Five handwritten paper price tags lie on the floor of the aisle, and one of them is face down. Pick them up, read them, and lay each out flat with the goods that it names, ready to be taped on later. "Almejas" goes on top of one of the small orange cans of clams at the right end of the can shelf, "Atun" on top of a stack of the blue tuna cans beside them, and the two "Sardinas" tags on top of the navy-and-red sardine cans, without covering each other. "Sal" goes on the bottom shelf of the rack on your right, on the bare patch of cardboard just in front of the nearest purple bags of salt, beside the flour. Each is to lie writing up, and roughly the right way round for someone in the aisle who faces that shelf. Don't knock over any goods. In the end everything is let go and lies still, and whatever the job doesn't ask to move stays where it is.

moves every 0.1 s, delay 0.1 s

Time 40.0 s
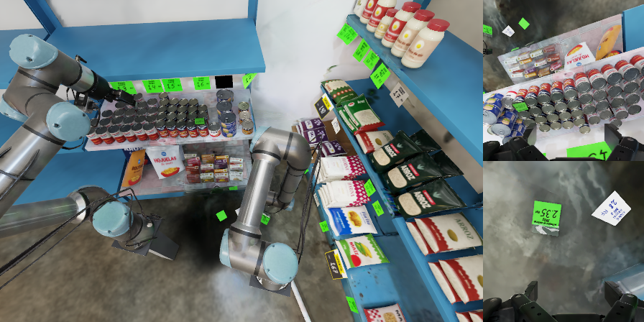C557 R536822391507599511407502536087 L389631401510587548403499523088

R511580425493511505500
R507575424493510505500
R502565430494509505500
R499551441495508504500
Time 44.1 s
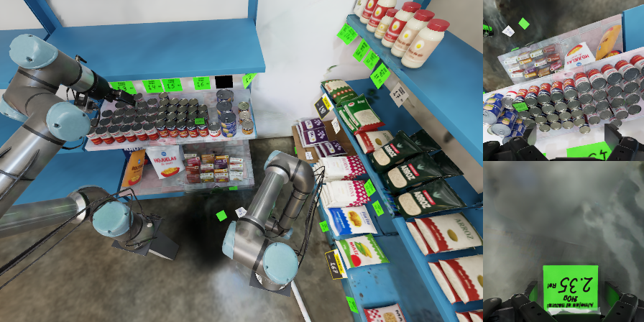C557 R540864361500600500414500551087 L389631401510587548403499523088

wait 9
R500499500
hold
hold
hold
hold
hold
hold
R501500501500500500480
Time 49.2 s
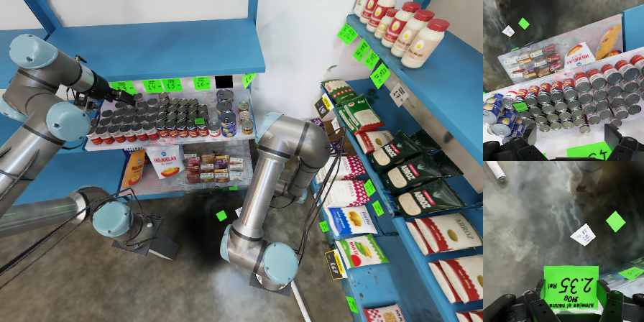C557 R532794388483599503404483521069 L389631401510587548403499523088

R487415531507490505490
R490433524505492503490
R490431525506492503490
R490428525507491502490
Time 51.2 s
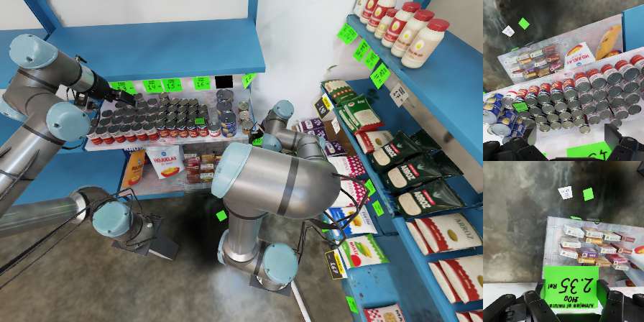C557 R520704416476593529404483476069 L389631401510587548403499523088

R490433512511492496490
R492453508508494497490
R495472505505497498490
R497486502502498499490
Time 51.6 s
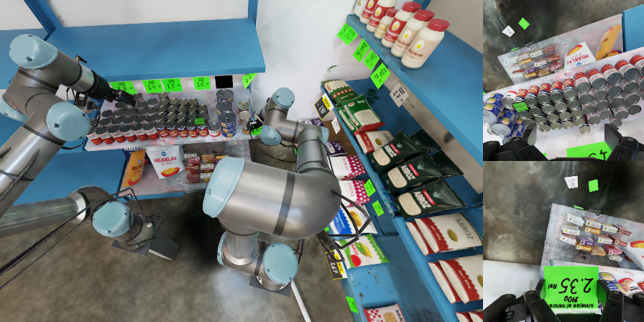C557 R517688419477590536406489468068 L389631401510587548403499523088

R498493501
R499497501
hold
hold
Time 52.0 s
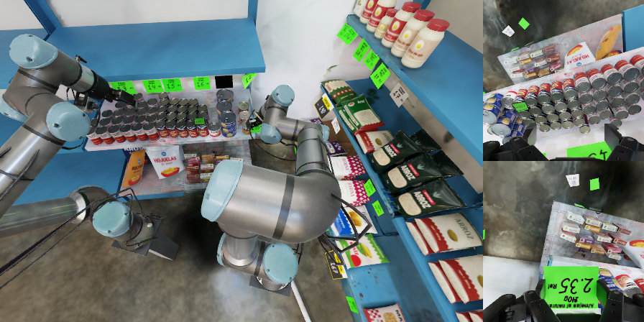C557 R517685419477590537406490467068 L389631401510587548403499523088

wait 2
R497508515
R486527549
R472549581
R467557588
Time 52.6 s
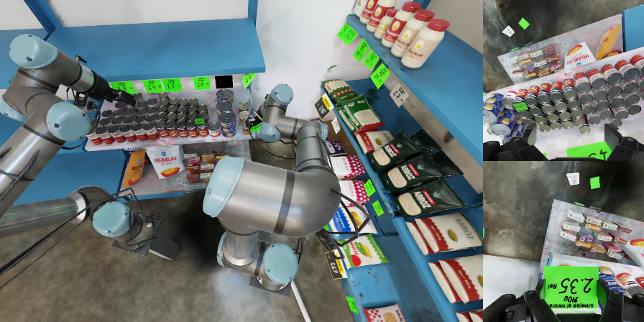C557 R516687423477590537406490467068 L389631401510587548403499523088

R472548571
R480534547
R488521525
R494511512
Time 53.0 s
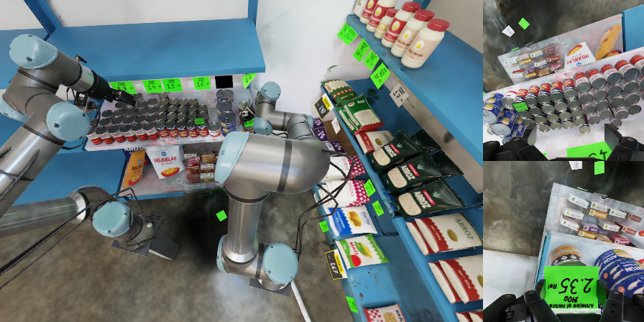C557 R509698441477590537406490467068 L389631401510587548403499523088

R497506506
R499503502
hold
R501499498
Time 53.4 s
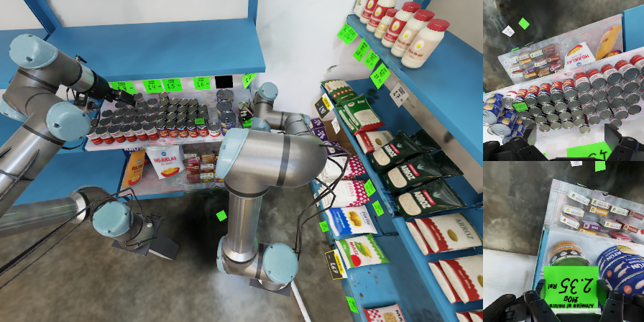C557 R508700444477590537406490467068 L389631401510587548403499523088

R502498498
R502498498
R501498498
R501498498
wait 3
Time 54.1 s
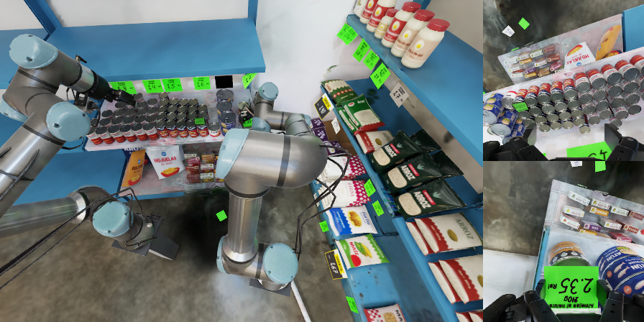C557 R508700443477590537406490467068 L389631401510587548403499523088

R499500500500500500514
R499500501501500500512
R499500501501500500512
R500500501501500500512
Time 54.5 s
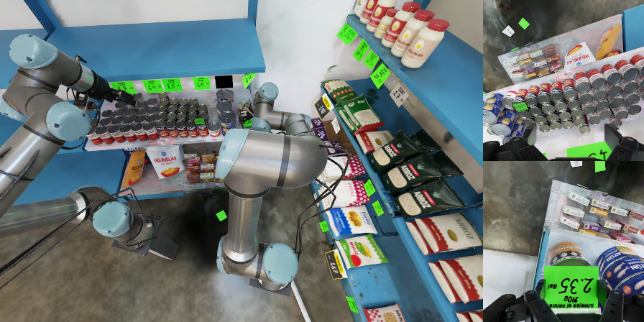C557 R508700443477590537406490467073 L389631401510587548403499523088

hold
hold
hold
hold
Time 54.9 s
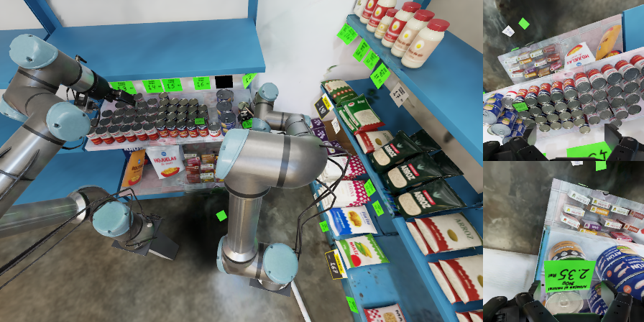C557 R508700443477590538406490467080 L389631401510587548403499523088

R503501493499500500500
R513503476497501499500
R525506450494503498500
R538511418490504497500
R546517387487506496500
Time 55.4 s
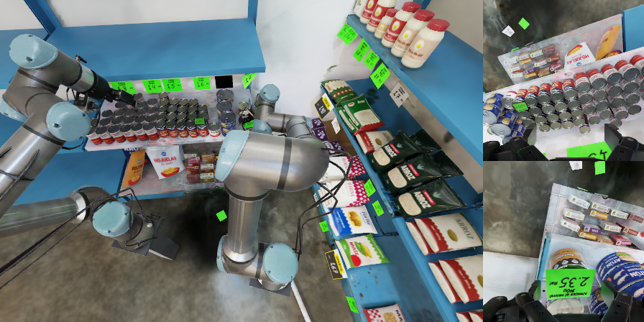C557 R511700438478591536406490468080 L389631401510587548403499523088

R538515404489504497500
R536521385487505497500
R531529370485505497500
R523525394488504498500
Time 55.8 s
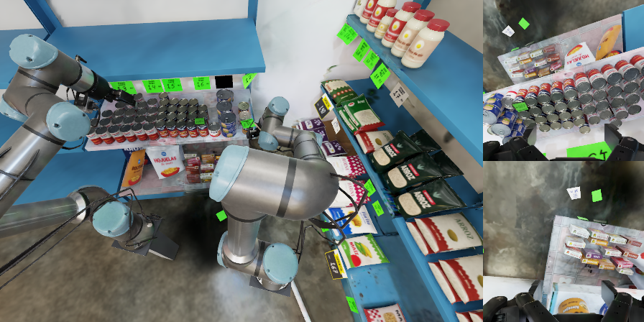C557 R520704413482594528404490473080 L389631401510587548403499523088

R519531380487504498500
R512536376486504499500
R507530401489503500500
R502533401489503500500
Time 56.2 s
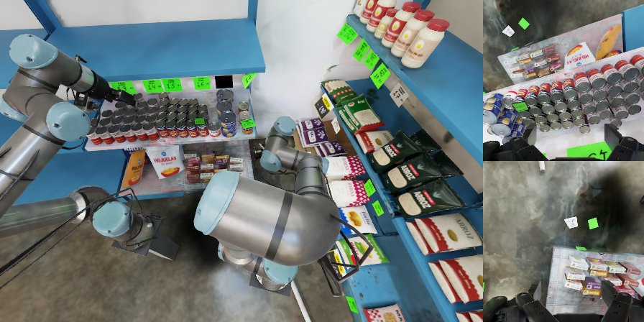C557 R525711385484597518403488477080 L389631401510587548403499523088

R498531411490503500500
R497527427492502500500
R497519448494502500500
R498512468496501500500
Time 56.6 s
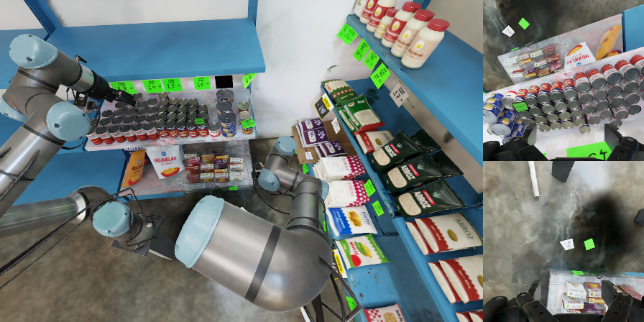C557 R525718363484598510403487481080 L389631401510587548403499523088

R499507483
R500504491
R500502496
R500501498
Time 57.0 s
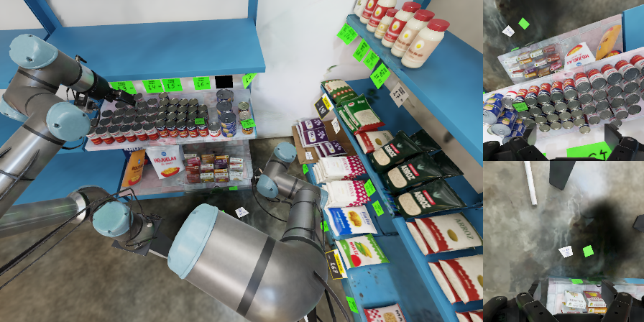C557 R525721358484598508403486482080 L389631401510587548403499523088

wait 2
R501500501
R501503506
R503506513500499500500
R505512522500498499500
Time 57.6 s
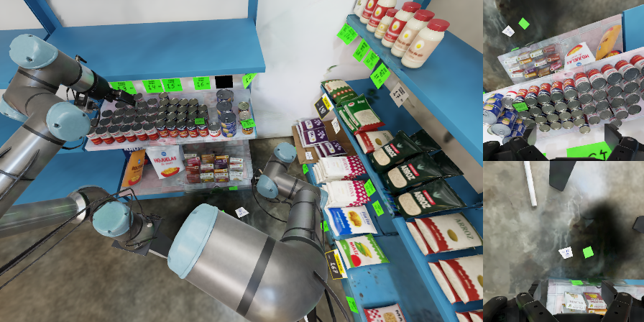C557 R525721357484598507403486482080 L389631401510587548403499523088

R506518532499497499500
R506526541499496498500
R506535548499496498500
R504546555499495497500
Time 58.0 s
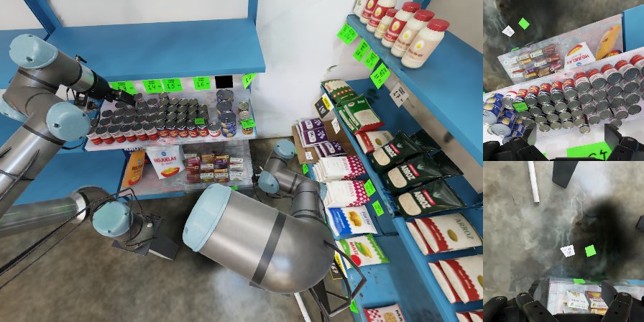C557 R526725364485599506403487480080 L389631401510587548403499523088

R501558559499495497500
R497571562498494497500
R492585562498494496500
R487598560498493496500
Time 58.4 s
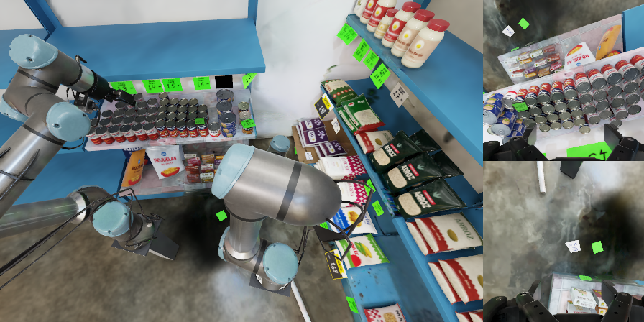C557 R527738377487599504404489476080 L389631401510587548403499523088

R481611555499493496500
R476622547499493496500
R479597533499495497500
R475604524499495497500
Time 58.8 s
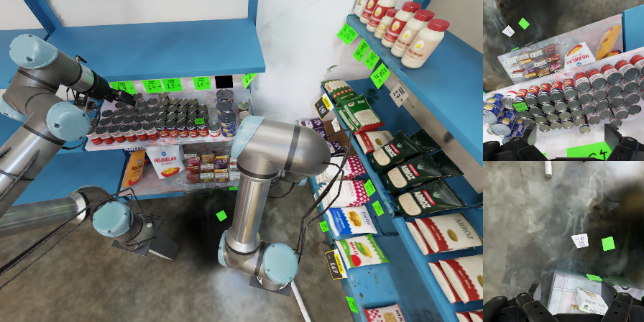C557 R524763391490600502405491470080 L389631401510587548403499523088

R471611515499494497500
R466624506499494496500
R472600502500495497500
R470606493500495497500
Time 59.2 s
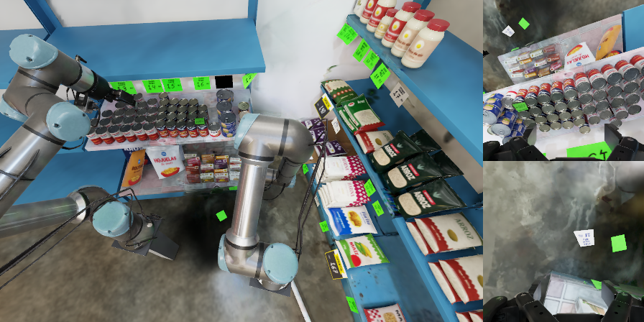C557 R517789396493600501406494466080 L389631401510587548403499523088

R469609484500495497500
R466617474500495497500
R465620464500494496500
R473592469500496497500
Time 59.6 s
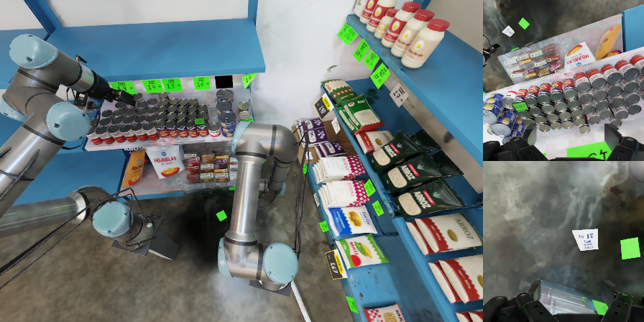C557 R510815393496600500408496462080 L389631401510587548403499523088

R475587464500496497500
R477580461500496498500
R479577458500496498500
R481571458500497498500
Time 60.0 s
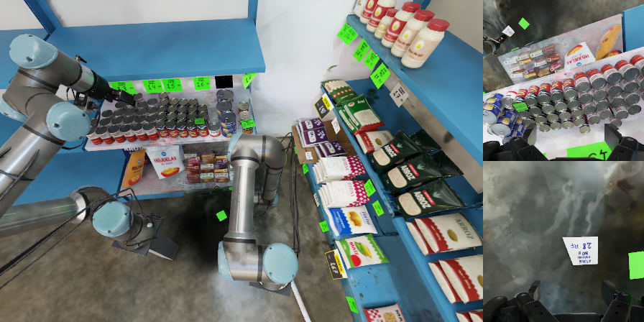C557 R504835386498600500409498459080 L389631401510587548403499523088

R484559462500497498500
R489544471
R493528480
R496516489
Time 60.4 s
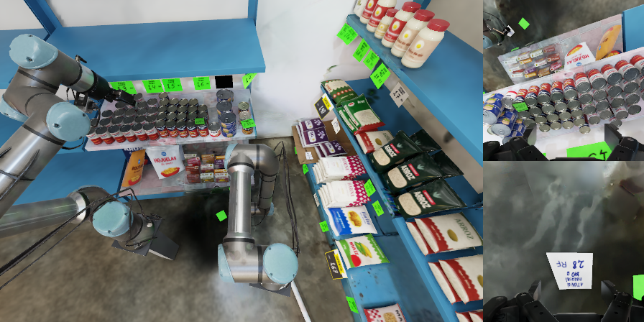C557 R500852375500600500410500456080 L389631401510587548403499523088

R497509494
R498504497
R499502499
hold
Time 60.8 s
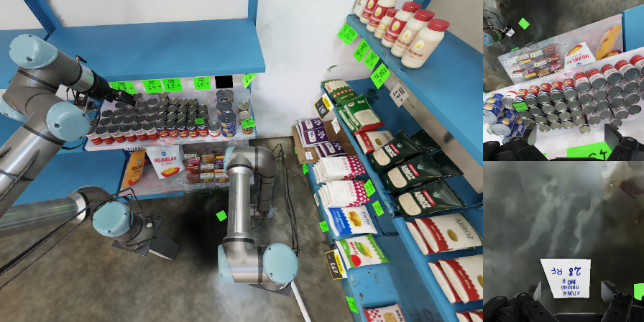C557 R499855373500600500410500456080 L389631401510587548403499523088

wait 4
R500510501
R501529503
R501538504500501500500
R501534503
R501524502
